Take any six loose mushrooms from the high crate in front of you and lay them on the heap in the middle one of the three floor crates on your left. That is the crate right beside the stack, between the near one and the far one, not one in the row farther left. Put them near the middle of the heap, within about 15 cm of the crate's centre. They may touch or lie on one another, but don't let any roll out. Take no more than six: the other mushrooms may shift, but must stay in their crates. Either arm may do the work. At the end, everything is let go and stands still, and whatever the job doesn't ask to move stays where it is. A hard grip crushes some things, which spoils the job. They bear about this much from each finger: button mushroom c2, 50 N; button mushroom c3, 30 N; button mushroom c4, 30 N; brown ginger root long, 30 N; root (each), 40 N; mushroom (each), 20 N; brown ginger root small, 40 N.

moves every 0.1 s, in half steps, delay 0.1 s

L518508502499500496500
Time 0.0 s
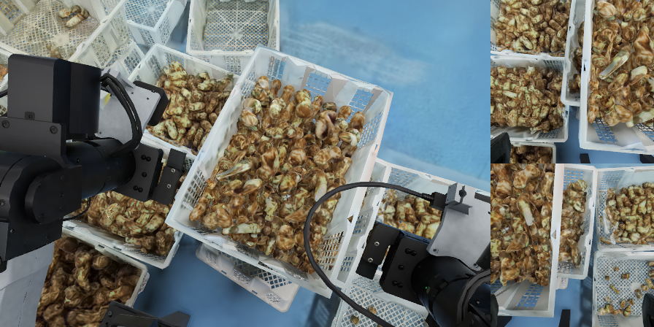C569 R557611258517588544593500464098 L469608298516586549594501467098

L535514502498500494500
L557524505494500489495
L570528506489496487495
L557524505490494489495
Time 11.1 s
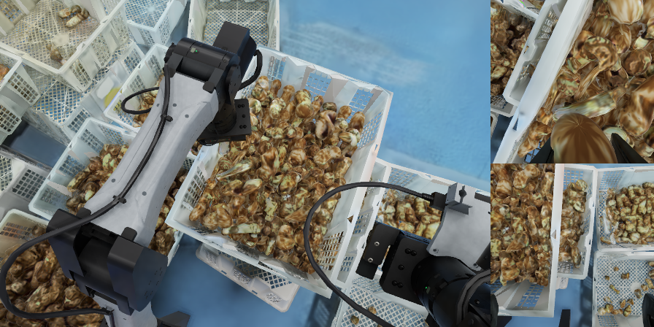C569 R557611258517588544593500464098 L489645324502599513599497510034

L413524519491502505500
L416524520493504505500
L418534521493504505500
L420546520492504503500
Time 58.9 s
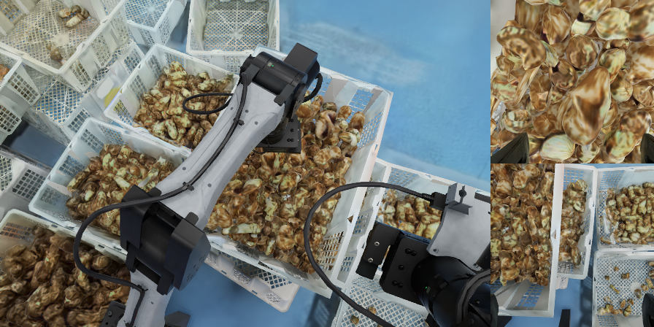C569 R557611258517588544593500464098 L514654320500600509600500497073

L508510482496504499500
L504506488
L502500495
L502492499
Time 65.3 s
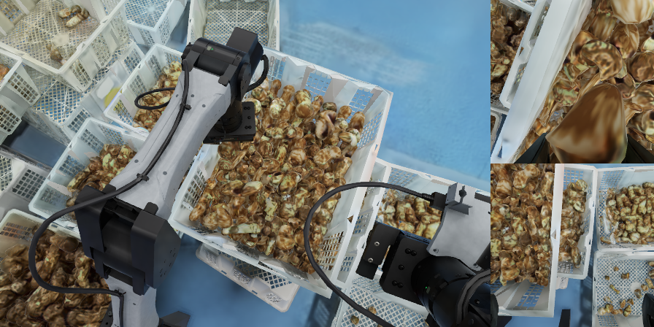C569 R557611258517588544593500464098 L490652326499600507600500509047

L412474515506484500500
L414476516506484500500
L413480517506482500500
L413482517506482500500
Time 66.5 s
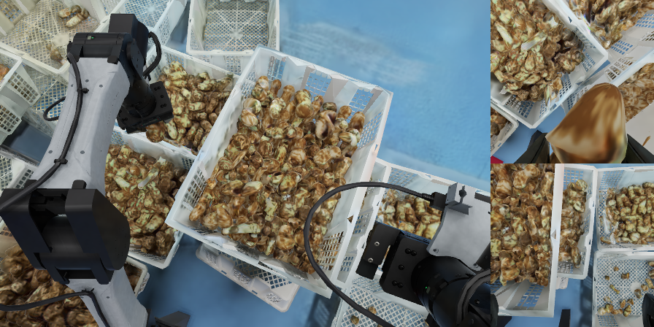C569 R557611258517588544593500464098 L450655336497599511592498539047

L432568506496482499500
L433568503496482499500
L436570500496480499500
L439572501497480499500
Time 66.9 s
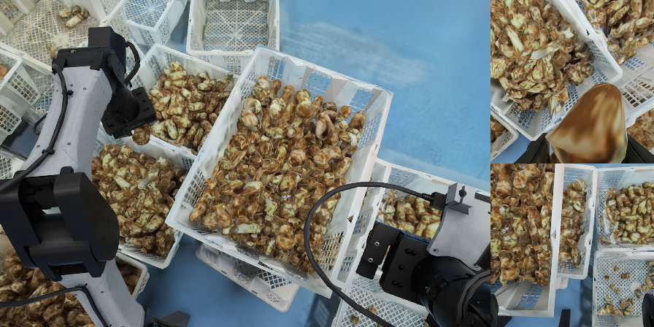C569 R557611258517588544593500464098 L438666339495599513587498549047

L440572498497480499500
L440574498496478499500
L439576497495476498500
L442576498497476499500
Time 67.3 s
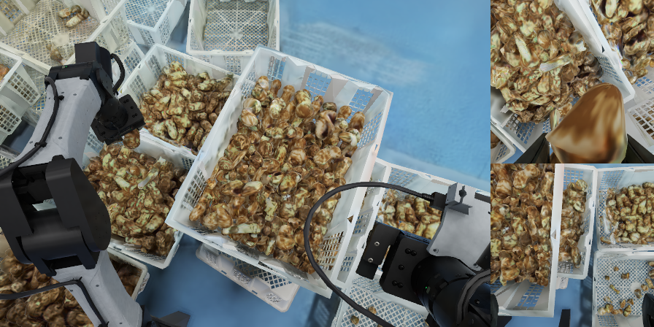C569 R557611258517588544593500464098 L428676341494599514582497557047

L441578496497476499500
L443578495497476497500
L443576495497476497500
L444578493497476497500
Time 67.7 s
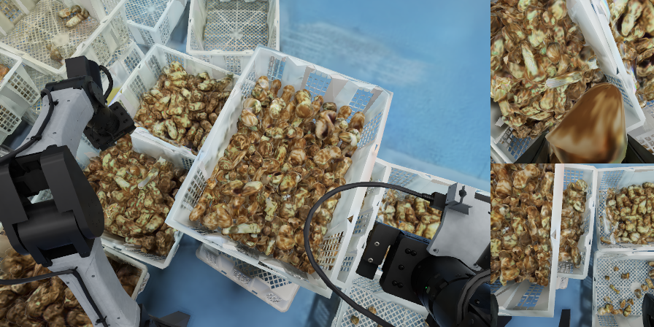C569 R557611258517588544593500464098 L418687342493599515575495566047

L445578494497476497500
L447578494499476496500
L447580496499476496500
L446578498499474498500
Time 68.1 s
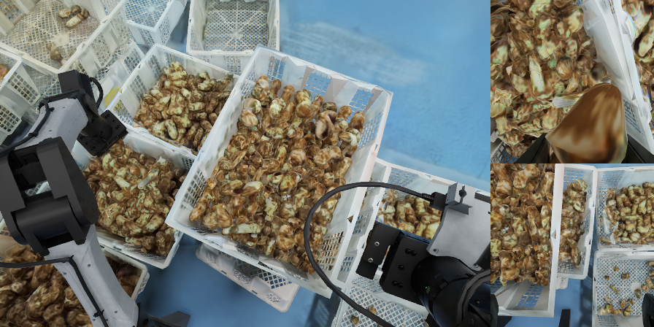C569 R557611258517588544593500464098 L410697343491598516569494572047

L450578497499476496500
L448574504501476497500
L445568513504476499500
L444562520506476500500
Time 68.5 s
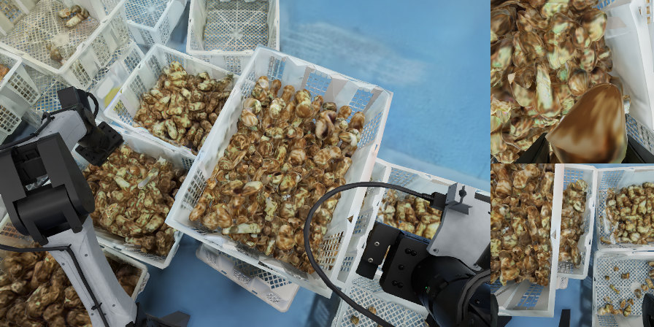C569 R557611258517588544593500464098 L401713342491599514559494580047

L448566521506480500500
L451570518504482501500
L455572516504484501500
L459574517503486501500
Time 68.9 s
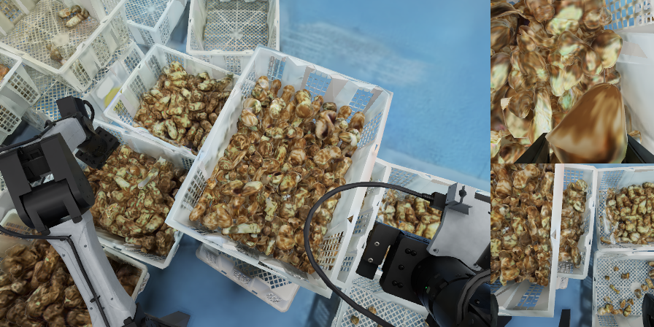C569 R557611258517588544593500464098 L394725345489598516553492585047

L462572518503490501500
L466566517503492501500
L472544512503494501500
L476536511503494501500
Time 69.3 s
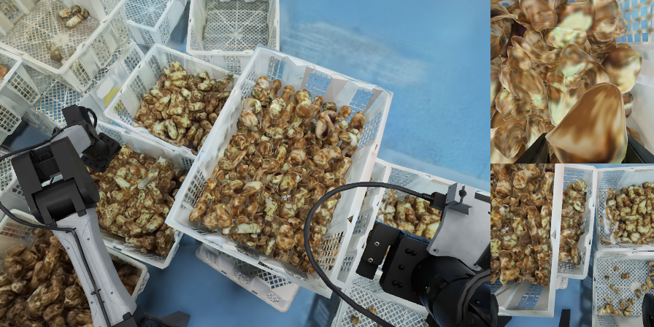C569 R557611258517588544593500464098 L391737346489598515551493586047

L478530515503494501500
L479530514503496501500
L483530506
L484528504
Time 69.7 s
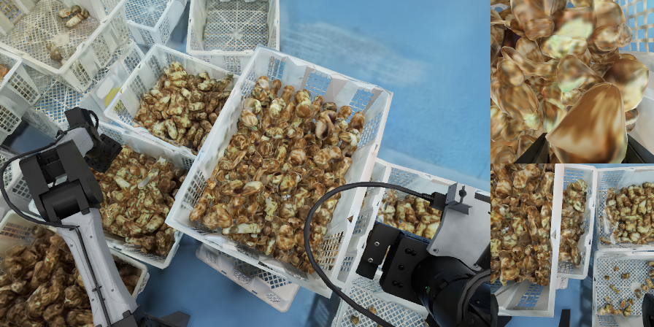C569 R557611258517588544593500464098 L390741348489598516551492586047

L484518504
L486514503
L485514501
L485518501
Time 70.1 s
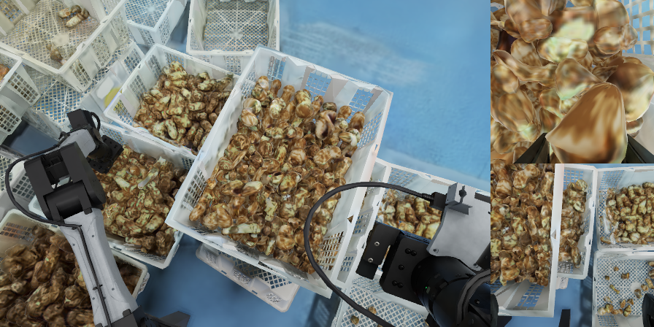C569 R557611258517588544593500464098 L390744349489598516551492586047

L487522500
L487518498
L488512496500494500518
L487506498500494500518
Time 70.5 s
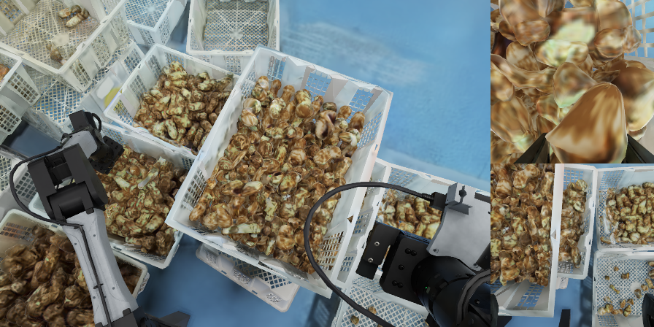C569 R557611258517588544593500464098 L389746349489598516551492586054

L487504498500494500510
L487504498
L488506496
L491506493
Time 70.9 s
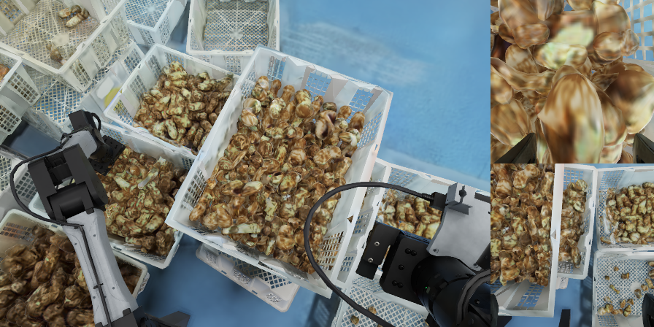C569 R557611258517588544593500464098 L389746350488598517550491586063

L494504494
hold
hold
hold
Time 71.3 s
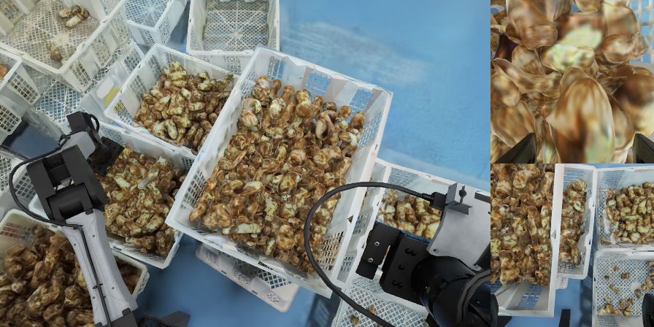C569 R557611258517588544593500464098 L388747349489598516548491587063

hold
L503482497
L504466494
L508436487
L507398491
L510348505510504505500
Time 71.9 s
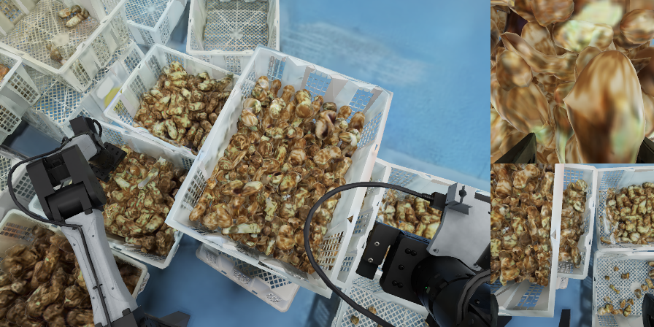C569 R557611258517588544593500464098 L391747342492599510548495588063

L517322511513508508500
L538322505511520507500
L557336499506530506500
L575356490500544506500
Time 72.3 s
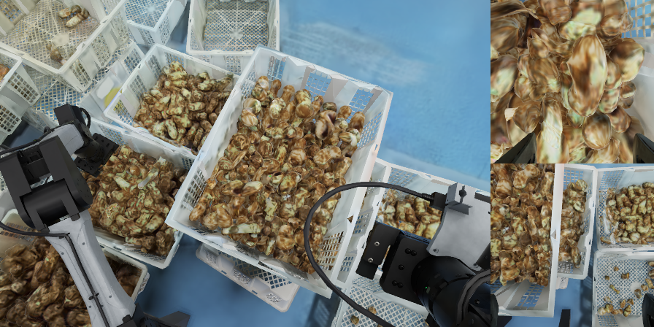C569 R557611258517588544593500464098 L392725342490599514550493586063

L586368490498552507500
L588374489501556508500
L586374490503558508500
L584376486503558508496
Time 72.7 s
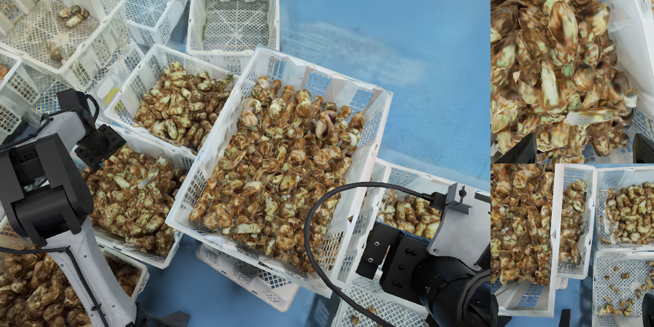C569 R557611258517588544593500464098 L407706339492599512570497571063

L587378488503558508500
L593382486503560508500
L594386483503560508500
L593388481503558508500
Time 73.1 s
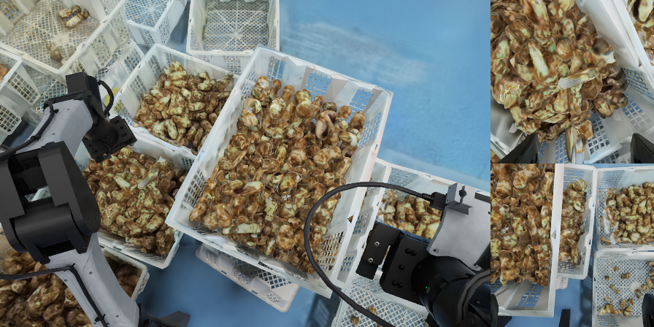C569 R557611258517588544593500464098 L422690337494599512587499549061

L592390479502558506500
L592390479504558505500
L593388486506558506500
L595384493512558504500
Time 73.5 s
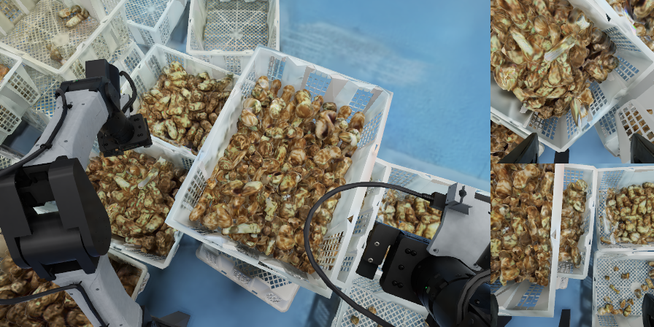C569 R557611258517588544593500464098 L438678332496600506597502524061

L598382494514558503500
L602388488514558503500
L607396485511556502500
L602410482511552502500
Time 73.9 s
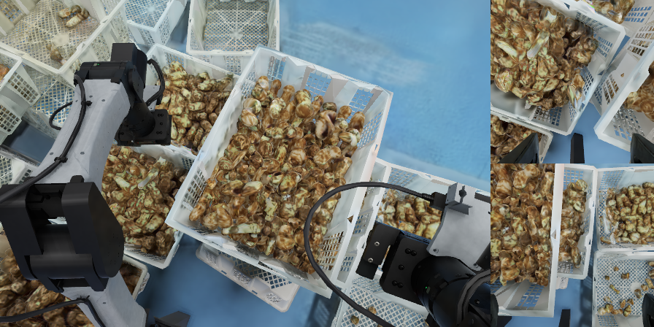C569 R557611258517588544593500464098 L455664329498600507600503496061

L592420484513548500500
L577430485513540500500
L579436482511540500500
L586438479510540498500
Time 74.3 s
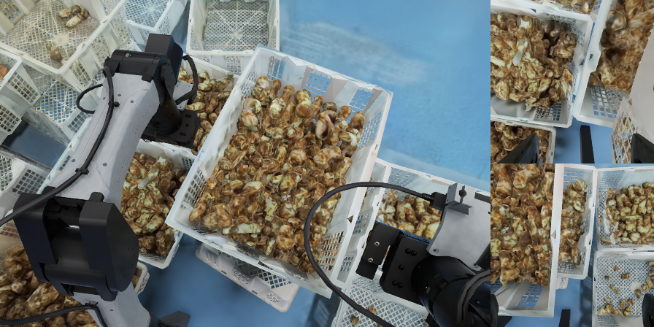C569 R557611258517588544593500464098 L469658326498600507597503476061

L584442478510538498500
L584450478510538498500
L584456474509540497500
L582462474508538497500
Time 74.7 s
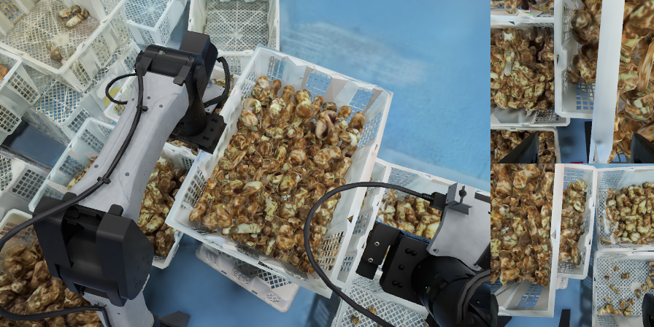C569 R557611258517588544593500464098 L484654322499600507591504458061

L585466471508538497500
L588472472508538497500
L585480471506538498500
L585484469504536499500
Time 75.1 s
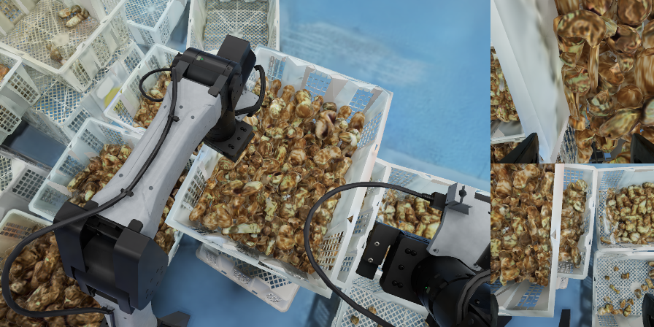C569 R557611258517588544593500464098 L496651317501600509583504444061

L585492471502536499500
L583498472502534499500
L587500471502530499500
L585500469499526498500
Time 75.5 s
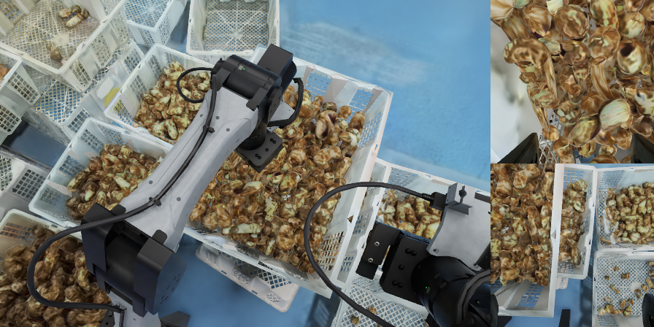C569 R557611258517588544593500464098 L511651312503600509571504430061

L579500471499522498500
L556500478501514497500
L546500481499508498500
L542500481
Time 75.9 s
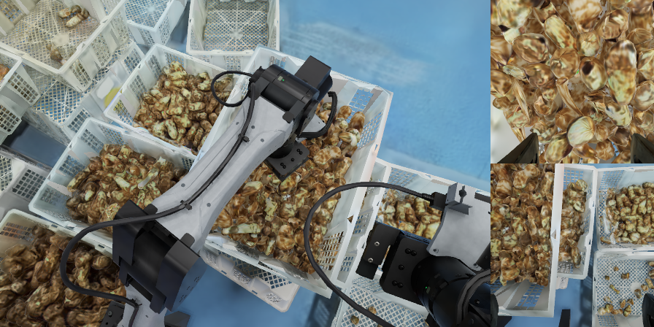C569 R557611258517588544593500464098 L521651308503600508565504424061

L544502482
L542504481499504498500
L536500483
L527498486
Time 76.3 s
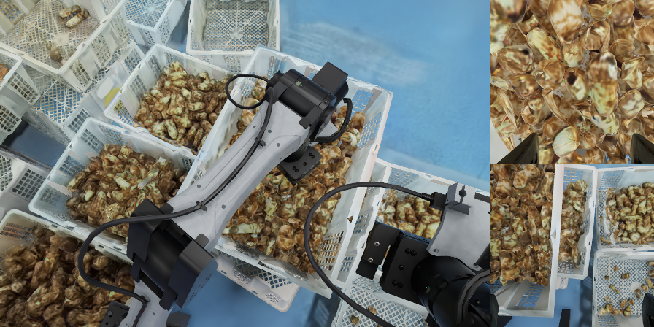C569 R557611258517588544593500464098 L526653307503600508564504424061

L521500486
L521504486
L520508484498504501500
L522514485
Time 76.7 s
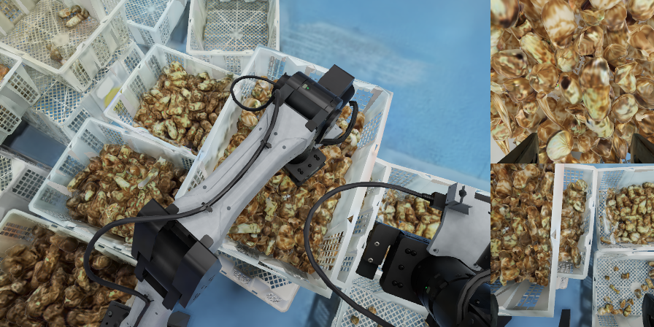C569 R557611258517588544593500464098 L528653306503600508565504424061

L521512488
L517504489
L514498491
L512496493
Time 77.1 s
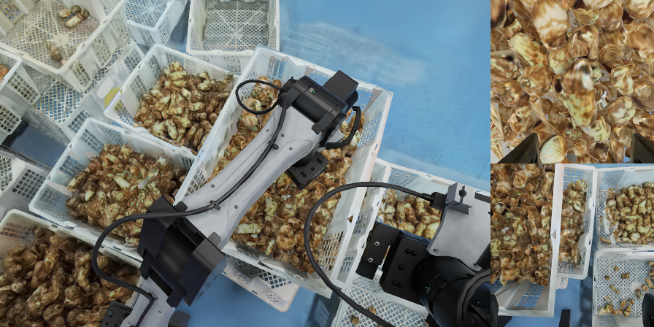C569 R557611258517588544593500464098 L529656306502600506564504423061

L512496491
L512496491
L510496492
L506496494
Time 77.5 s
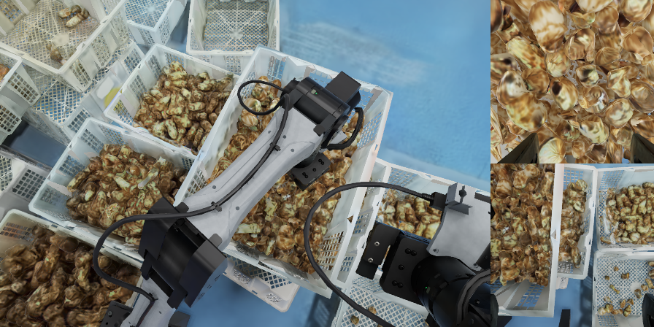C569 R557611258517588544593500464098 L530655305502600507563504423061

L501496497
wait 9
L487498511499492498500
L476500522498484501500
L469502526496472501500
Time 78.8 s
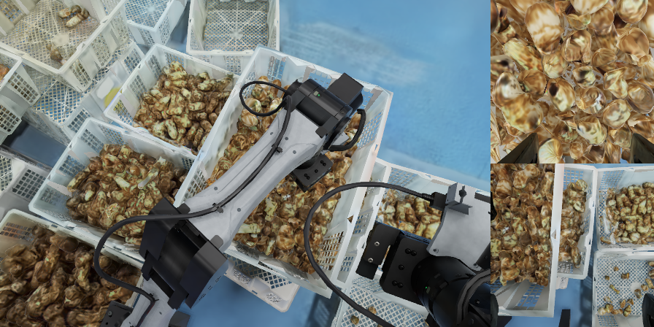C569 R557611258517588544593500464098 L530655305502600507564504423061

L462502535494462502500
L463502539494454502500
L469508539494452502500
L469522539491450503500
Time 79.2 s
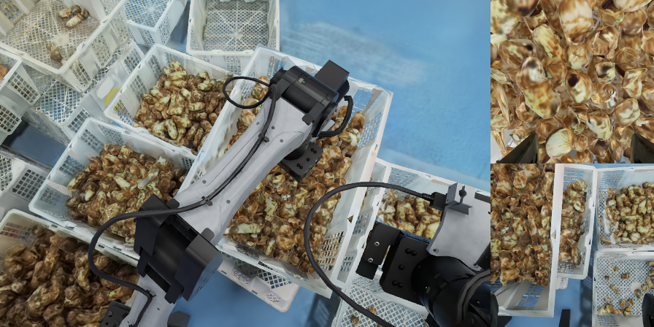C569 R557611258517588544593500464098 L524653311502600507578503437061

L467530538489450506500
L470550534491460505500
L476562528492470503500
L479568518492480503500
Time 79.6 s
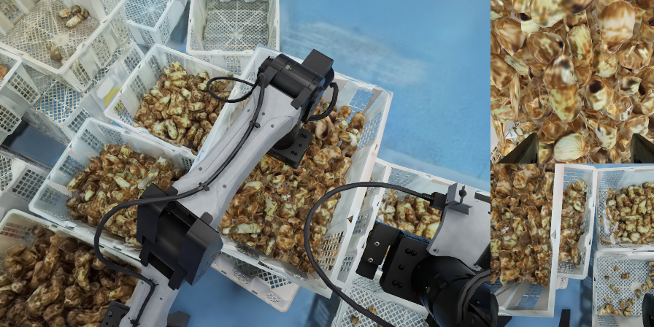C569 R557611258517588544593500464098 L520657317500600505589503454061

L481566507489486506500
L484558504491492505500
L488552502493494505500
L487550500492496503500
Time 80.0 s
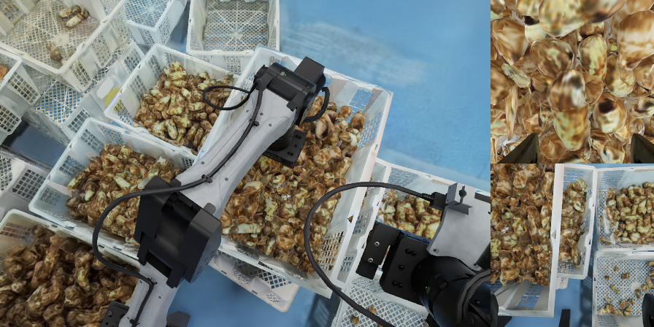C569 R557611258517588544593500464098 L519664318499600504591503458061

L487542500492496503500
L487530500494496502500
L488528502494496502495
L488528502494496502495
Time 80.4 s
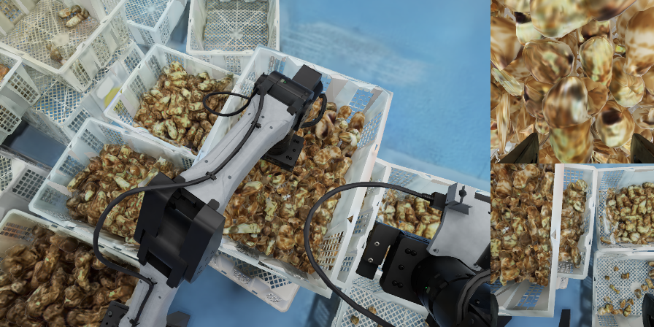C569 R557611258517588544593500464098 L519668317498600503591503458058

L488530502494496502495
L488530502494496502495
L487526500495496504495
L488520502495496504495
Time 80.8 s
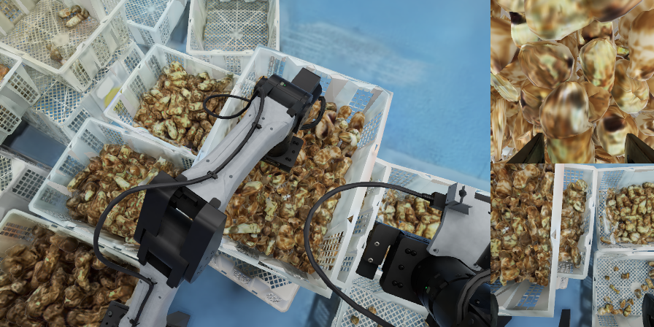C569 R557611258517588544593500464098 L519670318498600503591503458051

L488518502494496502495
L490518502494496502495
L490518502494496502495
L490516502496498501495
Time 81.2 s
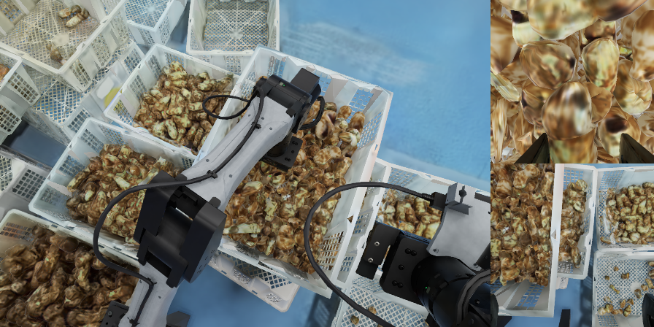C569 R557611258517588544593500464098 L518670318498600503591503459045

L492516501496498501495
L496514499496500501495
L499510498498500501495
L501506497498500501495
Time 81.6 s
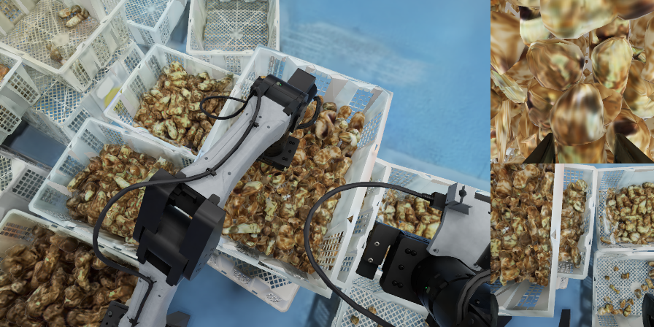C569 R557611258517588544593500464098 L517672318497600502591503460038

L502502499500500500495
L502500499500500500495
L502500499500500500495
L502500499500500500495
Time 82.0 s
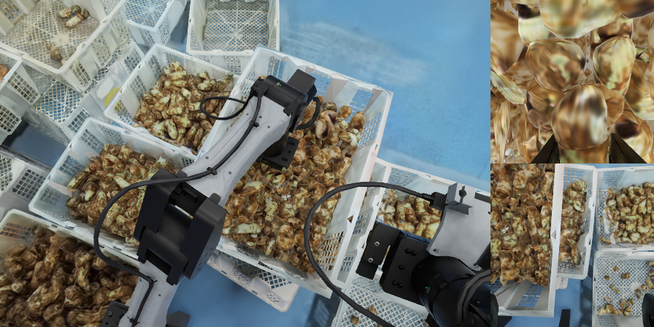C569 R557611258517588544593500464098 L517672318497600502592504460032

L502500499500500500495
L502500499500500500495
L502500499500502500495
L502500499500502500508
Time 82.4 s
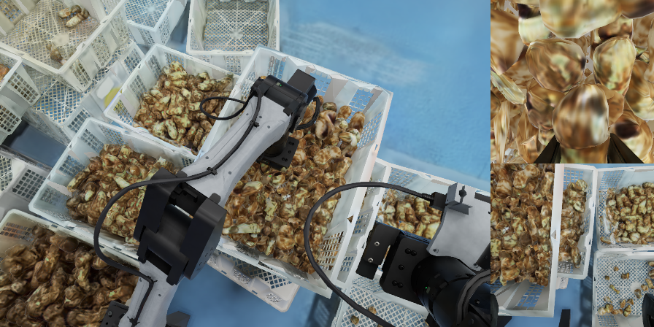C569 R557611258517588544593500464098 L517672318497600502592504460030

L502484499502500499500
L502468499503500497500
L499438503509500495500
L494408506514502491500
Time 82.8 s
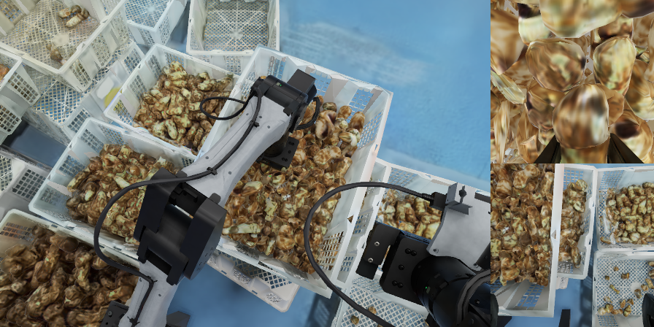C569 R557611258517588544593500464098 L516672317496600500592504460030

L470382517519500489500
L443362525523500487500
L424370530523500487500
L417390530521500488500
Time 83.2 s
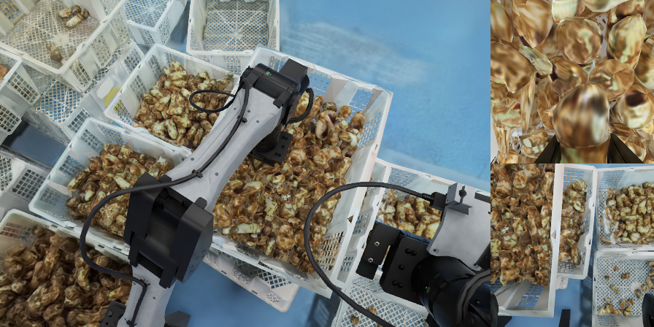C569 R557611258517588544593500464098 L509661319498600503593503463030

L421414522516502492500
L421436516511504496500
L417446513512504498500
L418450508510504498500
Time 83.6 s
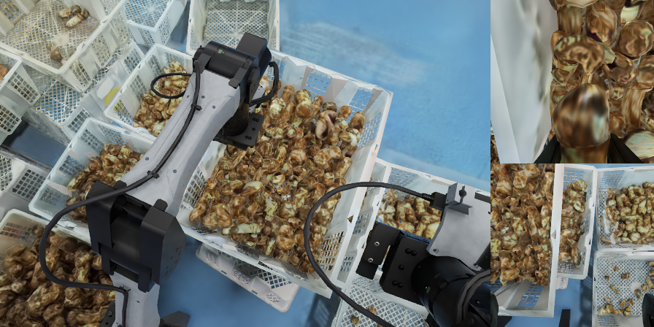C569 R557611258517588544593500464098 L495655324499600506594503465030

L412454504508504499500
L411460507508504499500
L414464504508504499500
L416472503508504499500
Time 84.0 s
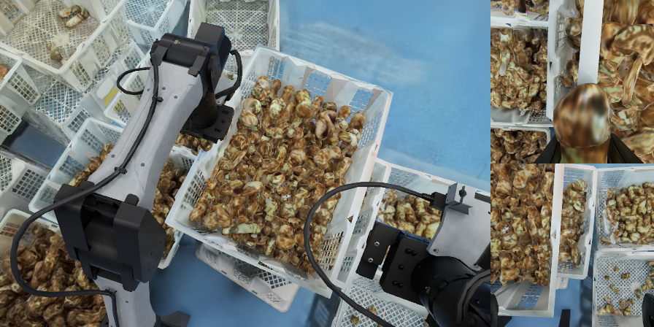C569 R557611258517588544593500464098 L481654326498600505595503468030

L418480504508504499500
L422484507508504499500
L424494506506502500500
L426502508504502501500
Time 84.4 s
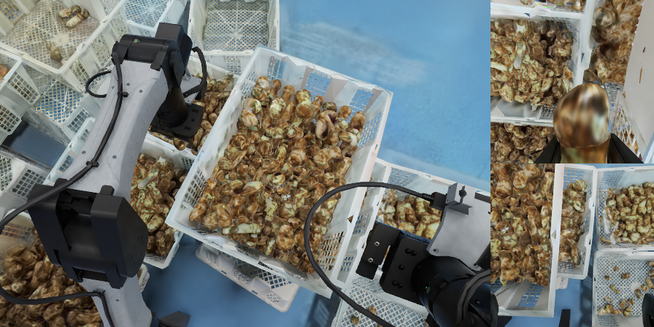C569 R557611258517588544593500464098 L467657328498600504595503470030

L430508506503504501500
L430518506500504500500
L432534506498504501500
L434544507496502501500
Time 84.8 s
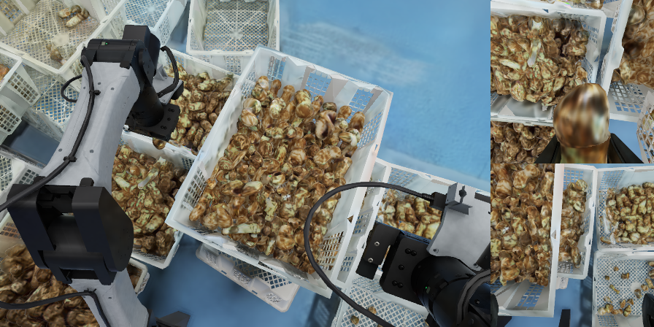C569 R557611258517588544593500464098 L455660330498600505596504472030

L437554504
L437556504496502499500
L439552503
L439554503498502501500
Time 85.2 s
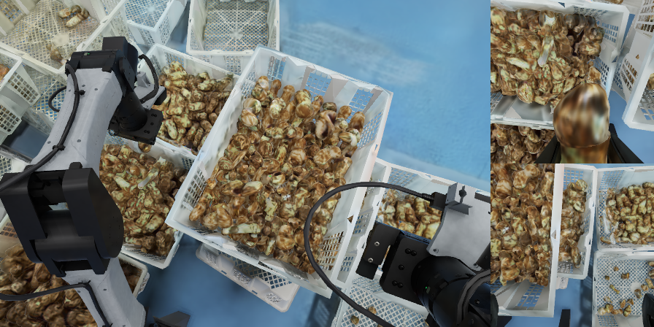C569 R557611258517588544593500464098 L445670331498600502597503474030

L442558504500502500500
L443556501
L443558501498500501500
L443558501
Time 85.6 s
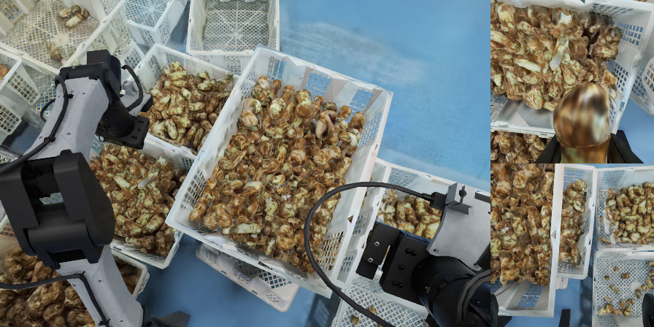C569 R557611258517588544593500464098 L435681333497600503597503476030

L445558501500500500500
L444560499
L443560501498500501500
L445558501
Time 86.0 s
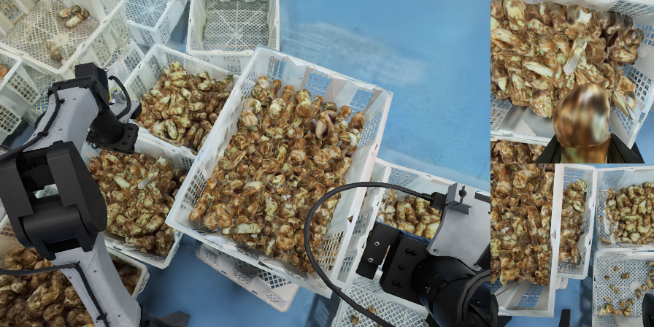C569 R557611258517588544593500464098 L426692334497600503598503479030

L446560505500500500500
L444558510
L447552513503500501500
L448554515
